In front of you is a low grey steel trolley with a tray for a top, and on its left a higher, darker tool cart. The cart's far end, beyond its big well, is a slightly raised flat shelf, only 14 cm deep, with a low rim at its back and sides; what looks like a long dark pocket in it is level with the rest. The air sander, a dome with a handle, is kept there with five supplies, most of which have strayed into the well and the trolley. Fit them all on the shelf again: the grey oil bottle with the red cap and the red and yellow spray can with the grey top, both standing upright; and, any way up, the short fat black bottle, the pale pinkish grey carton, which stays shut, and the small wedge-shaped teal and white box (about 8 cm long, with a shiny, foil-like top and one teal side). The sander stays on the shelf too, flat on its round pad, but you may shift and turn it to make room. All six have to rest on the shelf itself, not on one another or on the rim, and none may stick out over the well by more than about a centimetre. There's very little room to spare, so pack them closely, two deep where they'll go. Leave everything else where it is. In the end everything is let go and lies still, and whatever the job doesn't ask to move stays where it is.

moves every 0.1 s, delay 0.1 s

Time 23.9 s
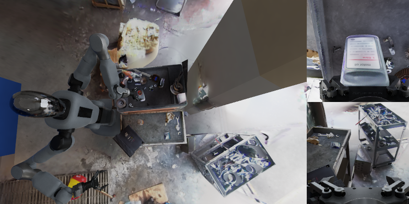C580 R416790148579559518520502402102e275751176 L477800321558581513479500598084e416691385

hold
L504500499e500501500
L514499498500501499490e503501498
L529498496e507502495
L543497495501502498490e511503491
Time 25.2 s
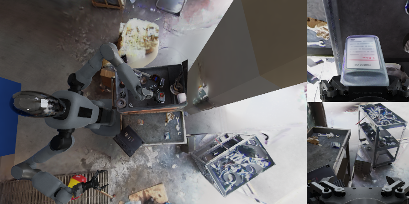C580 R416790148579559518520502402102e275751176 L531797314560579509489498599084e431699372

L556495503e516515483
L548497505499500500490e515515484
L539498504498500501490e512513486
L532497506e510511489
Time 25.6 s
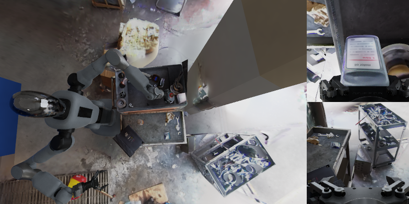C580 R416790148579559518520502402102e275751176 L547797315559580507491498600084e436704366

L524498504499499501490e507509491
L514499502e505505494
L507498501e502502497
L503499499
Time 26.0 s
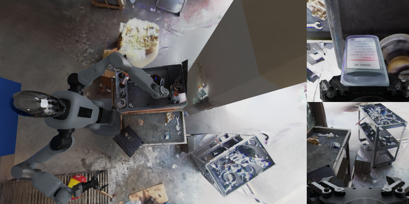C580 R416790148579559518520502402102e275751176 L555796317558581507490499599084e439707363

L501500498
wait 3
L505504494
L510508490499500499490
L509511490
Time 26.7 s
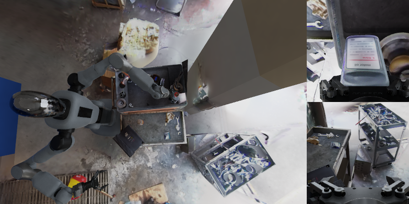C580 R416790148579559518520502402102e275751176 L556797315558581506490499600084e440708362

L507510495
L504507500
L502505501
L501502501
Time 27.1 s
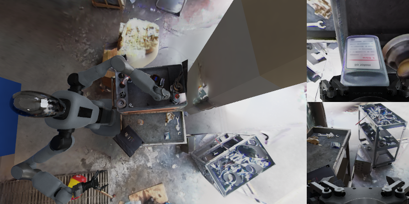C580 R416790148579559518520502402102e275751176 L558801313559581506490500600084e442711359

L501502501
L501501501501500499518
L501500501501500499518
L500501501500500500517
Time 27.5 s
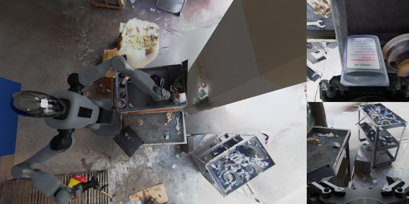C580 R416790148579559518520502402102e275751176 L559800313560580506490500599095e442711359

L497504501500500501506
L498504501
L498503501
L499502501
L499502501
L489493500
L479485499499499501500
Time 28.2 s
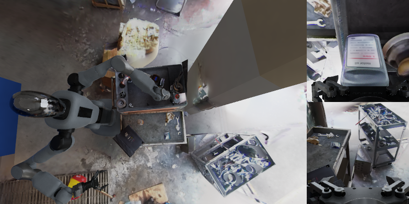C580 R416790148579559518520502402102e275751176 L558801313559580506490500599101e441710359

L472476496496496503500
L469475494493493506500
L469473493492491507500
L470474495491490508500
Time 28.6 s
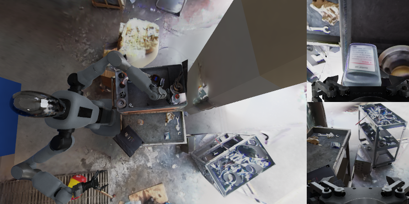C580 R416790148579559518520502402102e275751176 L545792312552586505480506598101e437704365

L475477495491491507500
L480480497492491506500
L489488498496495504500
L498494499
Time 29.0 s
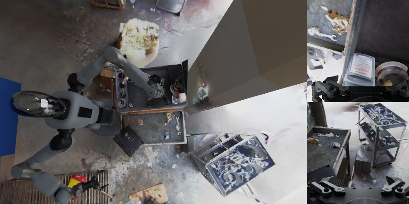C580 R416790148579559518520502402102e275751176 L537786311543590502468513594101e434701368

L501498501
hold
hold
L500502504499499501500e500501501
L497510512497495504500e500504503
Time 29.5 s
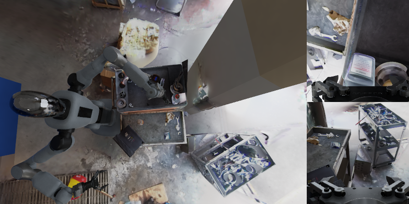C580 R416790148579559518520502402102e275751176 L536785311542591501468514594101e434702369

L494521525495490509500e501508506
L490530538493485514500e501513508
L487534544490482516500e501516511
L485535547488479517500e500518513
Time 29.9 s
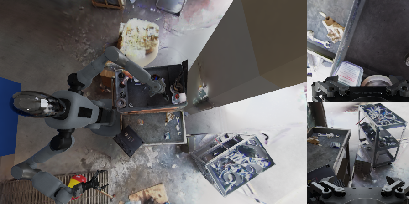C580 R416790148579559518520502402102e275751176 L532796322525597497448517584101e434706372

L483534547487478518500e499520514
L483530545485478517500e499520514
L486525544485478515500e497519514
L489520542485479513500e497519513
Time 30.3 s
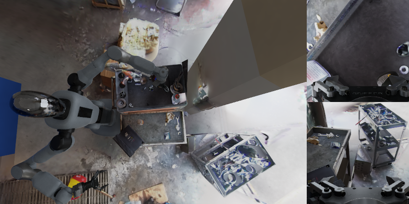C580 R416790148579559518520502402102e275751176 L524807337506598482425516564101e434712377

L492514537486481511500e497518512
L495510535487484508500e496516511
L498506530489487505500e496513509
L499504525493489504500e497509507
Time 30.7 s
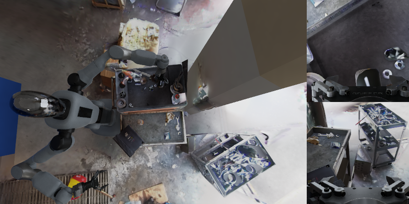C580 R416790148579559518520502402102e275751176 L520813350498592462410515540101e432719381

L500502515496493502500e498505504
L500501506e499502502
L500501502
hold
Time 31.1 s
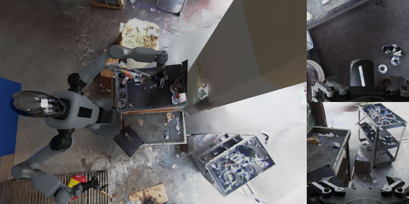C580 R416790148579559518520502402102e275751176 L520814355499590457406514532101e431721383

hold
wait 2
L502509498500500500484
L503517496500500500484
L502519493500500500488
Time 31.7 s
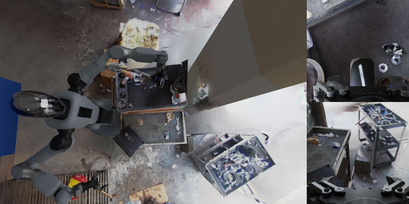C580 R416790148579559518520502402102e275751176 L520816355499590457406514531093e432722383

L502515492
L500512494
L499511494
L499508496
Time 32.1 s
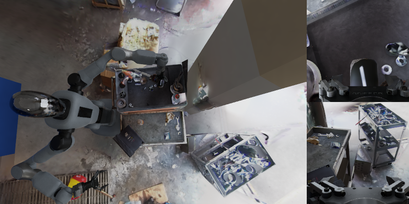C580 R416790148579559518520502402102e275751176 L521822353500590456406515531086e433724381

L499506496
L499503498501501500460
L499502499501501500460
L499501499500500500460
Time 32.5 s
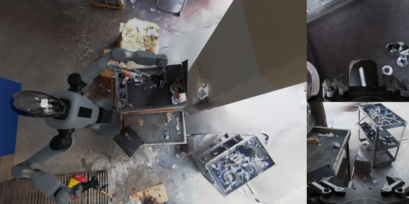C580 R416790148579559518520502402102e275751176 L521824352499590457406514532068e434725381

L500500499500500500460
L500500498500500500460
L500500499500500500460
L499485498501501499490
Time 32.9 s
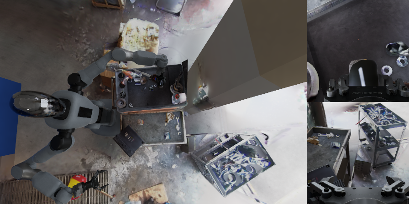C580 R416790148579559518520502402102e275751176 L521824352499590457406514532059e433724381

L498470498502502498490
L499457498504505494490
L497457500507507491490
L496457499508508488490
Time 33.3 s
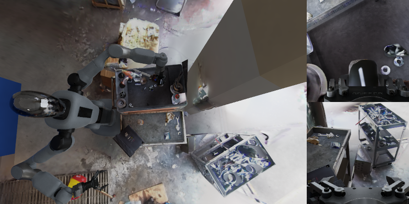C580 R416790148579559518520502402102e275751176 L521810353504593464409519538059e428715385

L494458499509510488490
L492462502510510488490e472472515
L493466504510510488490e472477515
L492474508509509489490
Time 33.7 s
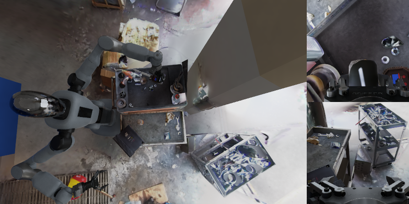C580 R416790148579559518520502402102e275751176 L520796355516596476418527551059e419705391

L492480510508508490490
L494489505504504494490
L497495498
L500499498
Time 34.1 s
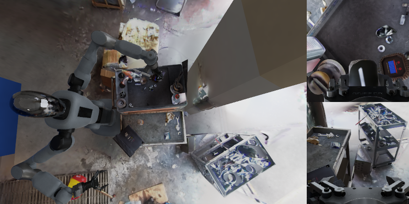C580 R416790148579559518520502402102e275751176 L517789358525595482426530560059e411702397

L501498501
L501498501
L501498501
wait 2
L504502504e502500499
L512510514503497497490e504502498
L523522530508493494490e507504497
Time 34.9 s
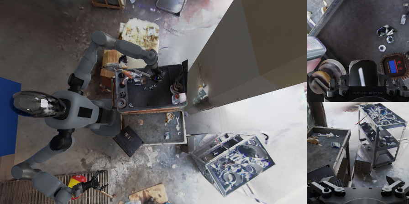C580 R416790148579559518520502402102e275751176 L519789359527595483426531560059e411703397

L530531544511492492490e511507495
L538534557515492489490e513509494
L544533570519492485490e515511493
L545529574522496482490e516513492
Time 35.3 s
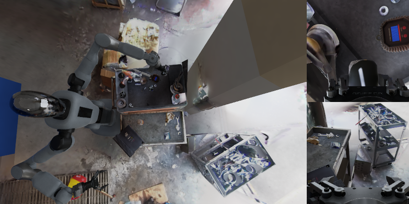C580 R416790148579559518520502402102e275751176 L536801383545589508425533557059e416706395

L545521573524501481490e516515492
L544513565526507480490e517517492
L543505550528513480490e516518491
L537502530528518483490e516519491
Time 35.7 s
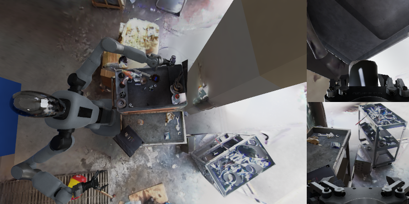C580 R416790148579559518520502402102e275751176 L552806406568567530438530573059e421712392

L530503509526523486490e514519492
L523506491524527488490e512519493
L513512478521528492490e511518493
L504518470518526495490e509516494
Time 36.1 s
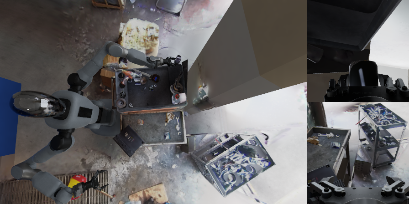C580 R416790148579559518520502402102e275751176 L564807406589541521474509596059e426719389

L499519469514523497490e507514495
L496518474510518499490e505511496
L496511486506510500490e503506498
L499504495503504500490e502502499
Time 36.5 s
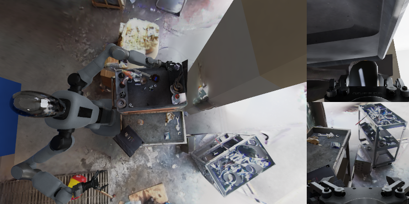C580 R416790148579559518520502402102e275751176 L563814395593536500503492600059e429725387

hold
hold
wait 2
L506502498499500500490
L512505497498500501490
